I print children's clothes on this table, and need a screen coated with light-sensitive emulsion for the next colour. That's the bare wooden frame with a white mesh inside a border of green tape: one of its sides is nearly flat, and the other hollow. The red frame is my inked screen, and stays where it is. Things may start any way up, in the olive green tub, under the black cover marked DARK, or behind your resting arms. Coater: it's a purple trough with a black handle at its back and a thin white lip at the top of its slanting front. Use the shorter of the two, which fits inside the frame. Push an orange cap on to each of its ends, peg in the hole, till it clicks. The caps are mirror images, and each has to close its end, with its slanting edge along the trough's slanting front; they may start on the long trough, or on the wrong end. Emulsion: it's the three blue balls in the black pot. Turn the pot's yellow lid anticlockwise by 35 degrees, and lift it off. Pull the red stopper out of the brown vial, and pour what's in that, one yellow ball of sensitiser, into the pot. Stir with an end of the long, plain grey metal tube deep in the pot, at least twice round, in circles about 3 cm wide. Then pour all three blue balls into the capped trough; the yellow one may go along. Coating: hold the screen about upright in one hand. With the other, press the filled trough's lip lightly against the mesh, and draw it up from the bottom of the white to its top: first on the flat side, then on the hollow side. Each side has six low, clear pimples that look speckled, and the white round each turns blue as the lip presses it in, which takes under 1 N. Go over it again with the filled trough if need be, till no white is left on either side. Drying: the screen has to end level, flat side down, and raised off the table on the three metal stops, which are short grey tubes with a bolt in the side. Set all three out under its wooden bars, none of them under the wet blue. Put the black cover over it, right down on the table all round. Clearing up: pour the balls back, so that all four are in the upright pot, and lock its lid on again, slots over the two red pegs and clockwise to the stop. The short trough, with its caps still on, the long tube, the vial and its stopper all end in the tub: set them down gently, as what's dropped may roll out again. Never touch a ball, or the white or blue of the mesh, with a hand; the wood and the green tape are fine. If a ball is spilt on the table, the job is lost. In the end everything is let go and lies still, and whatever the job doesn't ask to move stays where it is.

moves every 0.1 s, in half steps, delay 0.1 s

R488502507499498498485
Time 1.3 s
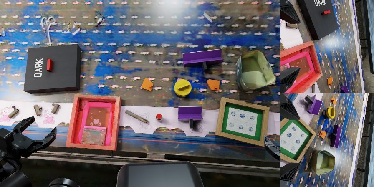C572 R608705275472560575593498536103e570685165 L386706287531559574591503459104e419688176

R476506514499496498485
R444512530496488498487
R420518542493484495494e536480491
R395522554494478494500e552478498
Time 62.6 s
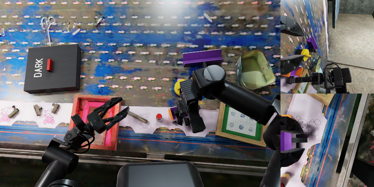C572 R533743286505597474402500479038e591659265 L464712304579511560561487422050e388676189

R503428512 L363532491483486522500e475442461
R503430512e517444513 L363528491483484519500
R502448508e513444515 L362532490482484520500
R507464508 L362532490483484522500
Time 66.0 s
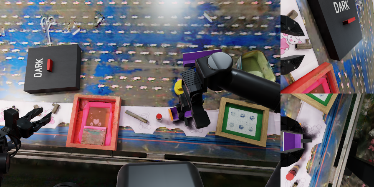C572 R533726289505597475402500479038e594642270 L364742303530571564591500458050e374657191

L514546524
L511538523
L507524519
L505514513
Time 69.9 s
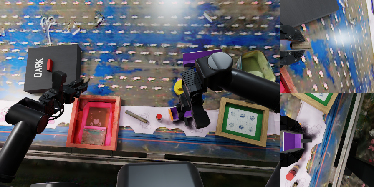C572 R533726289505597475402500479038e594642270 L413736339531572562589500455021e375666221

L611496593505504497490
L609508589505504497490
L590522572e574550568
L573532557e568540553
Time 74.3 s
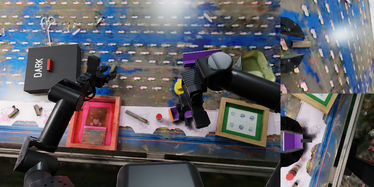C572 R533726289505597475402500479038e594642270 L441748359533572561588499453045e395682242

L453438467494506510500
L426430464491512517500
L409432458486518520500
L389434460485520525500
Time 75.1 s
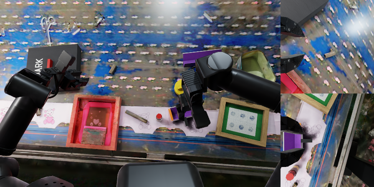C572 R533726289505597475402500479038e594642270 L410728341526589537573507432045e374656240

L374490450482522529500
L378492448481522527500
L376492449481520527500
L379494450481520527500
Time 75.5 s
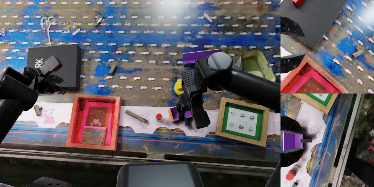C572 R533726289505597475402500479038e594642270 L386726330513597521558510419045e369644236

L380496449480522525500
L381504446480522525500
L379510447483520526500
L386522446482520524500
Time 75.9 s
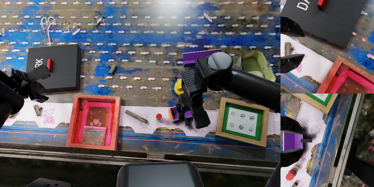C572 R533726289505597475402500479038e594642270 L363727319497600506541507409045e367639234

L387534445479518524500
L411546454483514519500
L437552467489510513500
L468546481494506506500
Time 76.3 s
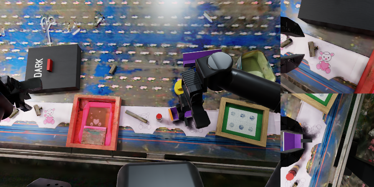C572 R533726289505597475402500479038e594642270 L343733310482598496528501404045e367639233

L485536490
L495518499
L497506499e502514496
Le501510497
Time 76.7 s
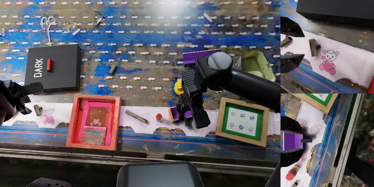C572 R533726289505597475402500479038e594642270 L339738309480598495526500403045e368642234

L501508495
L500506496
hold
hold
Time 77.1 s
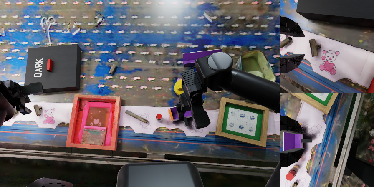C572 R533726289505597475402500479038e594642270 L339739308480598495526500403045e368643233

hold
L504506500500492500540
L508508498500486500540
L517516497500478500532
L519520496500472500514
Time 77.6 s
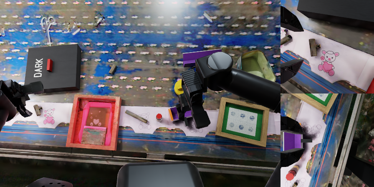C572 R533726289505597475402500479038e594642270 L340740308480598493534500406078e368645234

L518538499500480500500
L510548501500488500500
L499556498
L495554499
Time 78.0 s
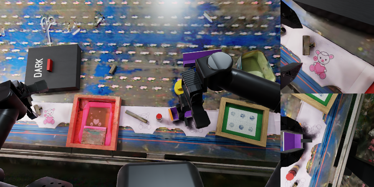C572 R533726289505597475402500479038e594642270 L342748307481598490545500411087e371651236

L497538499
L500522500
L499508503
hold
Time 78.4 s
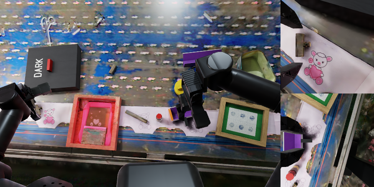C572 R533726289505597475402500479038e594642270 L341755306481598490546500411087e373655238

hold
hold
L499498503502502499460
L501500502502502499460
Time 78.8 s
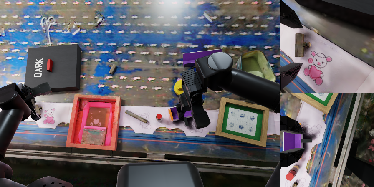C572 R533726289505597475402500479038e594642270 L341755307481598490545500411083e373655238

L497498499500500500460
L499498498500498500460
L499500498500498500460
L499498498500500500460
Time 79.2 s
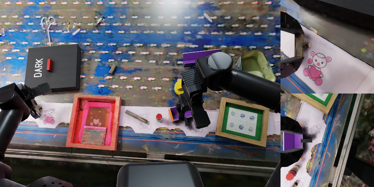C572 R533726289505597475402500479038e594642270 L341755307481598491545500411059e373655238

L499498498500500500460
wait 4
L498492501
L498484501
L503468501
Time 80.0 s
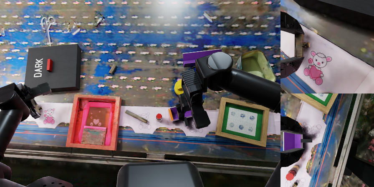C572 R533726289505597475402500479038e594642270 L341755307481598491545500411059e372654238

L505454501498502501490
L531448505498508501490
L554446513501514502490
L588452521503522501490
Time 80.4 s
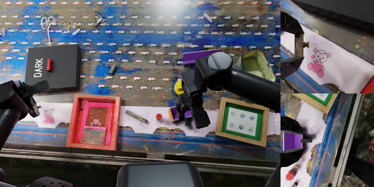C572 R533726289505597475402500479038e594642270 L346746307481598491542500409059e370650236

L607460521500528500490
L623470521499532498490
L626474526502530499490
L632484528501530497490
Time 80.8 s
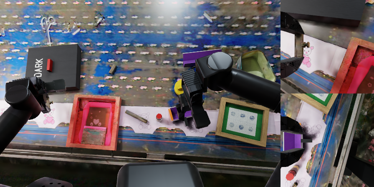C572 R533726289505597475402500479038e594642270 L367738311478598495524500403059e370648236

L633492527501532497490e526548524
L632496528501532497490e531554530
L639502524500530496490
L637502525499530498490
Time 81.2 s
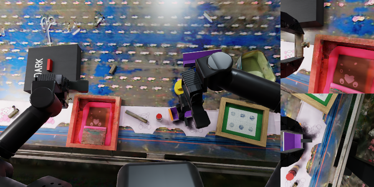C572 R533726289505597475402500479038e594642270 L392736316478598499502500400059e375656241

L637498529501532497490
L635498530501532497490
L634496528501532497490
L634498528501532497490
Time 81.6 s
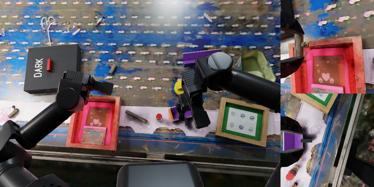C572 R533726289505597475402500479038e594642270 L418736321479598504481499402059e384664250

L633496529501530497490
L632500528502530499490e565510564
L632502528502530499490e569504564
L631504530500532500490
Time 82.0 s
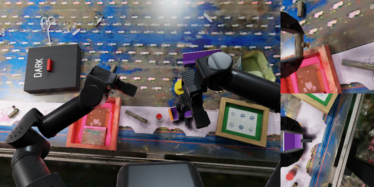C572 R533726289505597475402500479038e594642270 L444737326481598508460499408059e396669260

L632508532502532499490
L630518529502530499490
L628524525500530500490
L605530522500524500490
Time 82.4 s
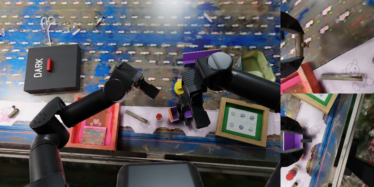C572 R533726289505597475402500479038e594642270 L469741331483598512441500419059e412671270

L584534518502518499490e565494529
L547532510500510500490e539492519
L520520507501506502490
L506508506
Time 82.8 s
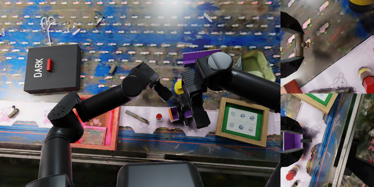C572 R533726289505597475402500479038e594642270 L483748333485598514432500426059e424671275

hold
hold
hold
L503512501
L502524499
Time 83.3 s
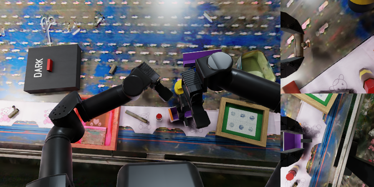C572 R533726289505597475402500479038e594642270 L483749334485598514432500427059e425671275

L501534497
L500540496
L500528496
L500518496
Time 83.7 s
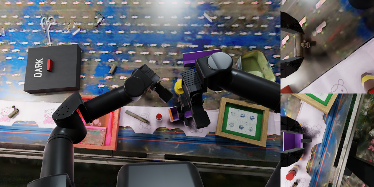C572 R533726289505597475402500479038e594642270 L483755334485598514432500427059e426673274

L501508497
L501504497
hold
hold
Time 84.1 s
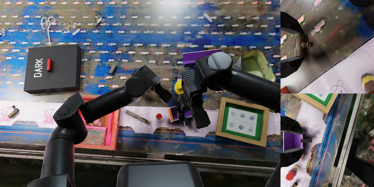C572 R533726289505597475402500479038e594642270 L483756334485598514432500427059e427673274

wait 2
L499502498500500500526
L499502498500500500526
L499502498500500500523
L500500500500500500510
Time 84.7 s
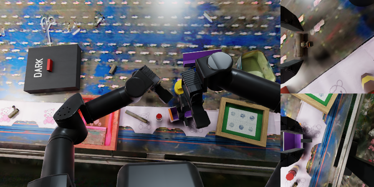C572 R533726289505597475402500479038e594642270 L483756334485598514432500427077e427673274

hold
hold
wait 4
R507498505503494498500 L500492500
R514496508505486497500 L501484497
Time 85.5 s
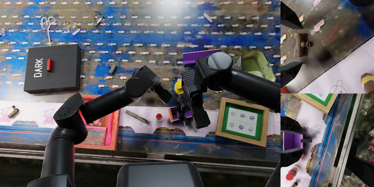C572 R533726289506597476402500478038e594641270 L484756334485598514432500427083e426673274

R528488516510470497500 L501466497
R539484524515460494500 L500450500
R549478532518452492500 L488440500507492496500
R551474533520444491500 L473438497509486492500
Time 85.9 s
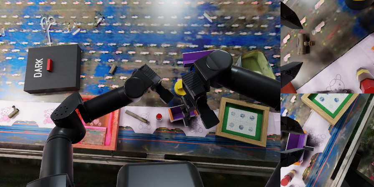C572 R540724292514598486410507456038e594639271 L484749332485598514432501426083e423672273

R550474534519446493500 L440444488513474486500
R542476529518452494500 L416452482517466481500
R530484520511468496500e510480497 L394464473518460480500e389494440
R516490512506480499500e506480499 L389468472520456479500e392492429
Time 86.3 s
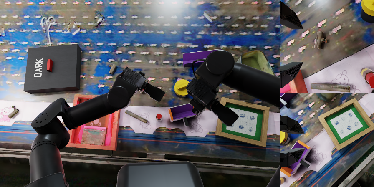C572 R549720298521598505433518429038e595637271 L472737331493597523450517415083e408672267

R511492507503492498500 L384472472520456479500
R505496501 L385480469519456477500
L381488467519454477500
L380494465519454477500
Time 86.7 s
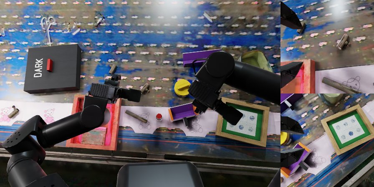C572 R551718300521597508437520425038e595634271 L450731327499592538483538409083e389670251

L378500462519454477500
Re501482502 L377504460519454477500
Re501480502 L376508458519452477500e469500359
L375512457517452478500e494516346
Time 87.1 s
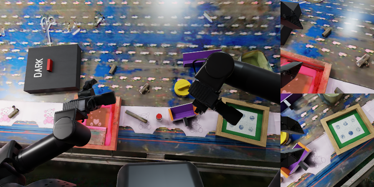C572 R551719300521597508437520425038e595633271 L427728324501584554521553418083e378668228

L373516453517450474500
L365520446519446473500
L364520445517446474500
Re499482503 L372520451517448474500
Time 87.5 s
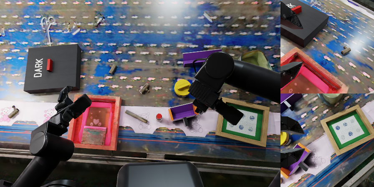C572 R551718300521597508437520425038e595631271 L404727319495574567555558440083e382673200

Re499478503 L373510460520448475500
L375506464522448474500
L374504467522448474500
L377504467522448474500
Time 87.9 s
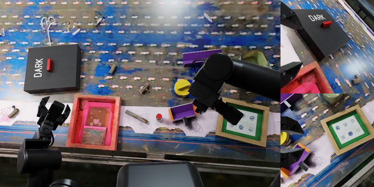C572 R551718300521597508437520425038e595629271 L379729312483566574581552472083e399682182

L377500472524450474500
L379500475525450476500
Re498480501 L377506474525450476500
Re497476502 L380508477526450473500
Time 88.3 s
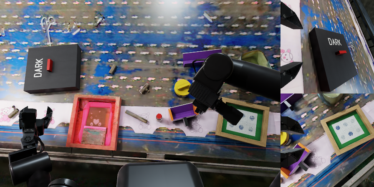C572 R551719300521597508437520425038e595629271 L355729306468558575592537511083e413690182

R503496501 L382512476526450473500e523528547
R503500501 L384514479525452476500e508522551
L387520480522456478500
L393522483522456478500
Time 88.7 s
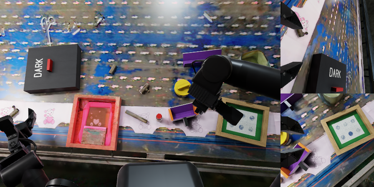C572 R551718300521597509437520425038e595626272 L331733301453552571587516546083e418696192

Re498484501 L412526496518466483500
Re497482502 L431530508515476487500e477502548
R501496502 L457524513509488492500e473496525
L474518511
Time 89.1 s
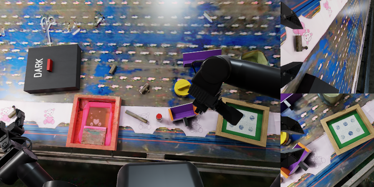C572 R551719300521597508437520425038e594624272 L315739299444550565576500565083e417698203

L492510509
L497502506
L498496504
L499496503
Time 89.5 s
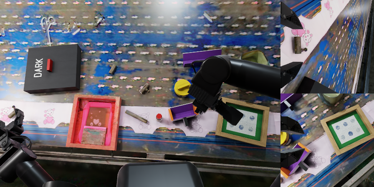C572 R551718300521597508437520425038e594624272 L313741300443550565575500566083e415698205

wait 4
L492512507501494502500
L488528511502488503500
L485550522503492501500
L480560530
L479542524e469490527
